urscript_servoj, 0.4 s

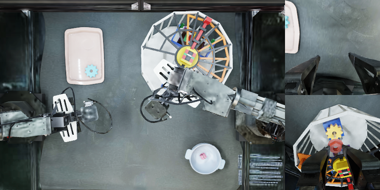R joints -20 6 -1 0 86 -66, 133 -109 210, 1 -3 -100, 68 73 -1, 23. L joints 4 -19 49 1 54 -10, 21 238 94, 2 -10 -99, -97 -23 0, 60. Camera 113 0 897, -3 -1 -100, 0 -100 1
servoj([-0.3575, 0.1066, -0.0261, -0.0076, 1.4978, -1.1579]) # right
rq_move(162) # right
servoj([0.0711, -0.3249, 0.8542, 0.0187, 0.9341, -0.1805]) # left
rq_move(8) # left

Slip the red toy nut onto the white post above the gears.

servoj([-0.3726, 0.1126, 0.0953, 0.0001, 1.3670, -1.1631]) # right
rq_move(203) # right
rq_move(7) # left
